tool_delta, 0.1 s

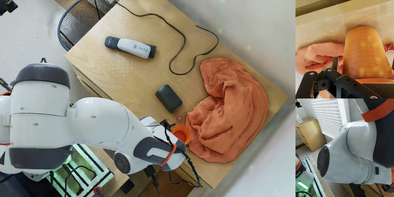R 123 1228 161, 58 74 33, -49 -1 87, 89. Camera 1281, 0 97 24, 100 0 0

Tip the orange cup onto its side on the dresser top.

R503499507501502500499
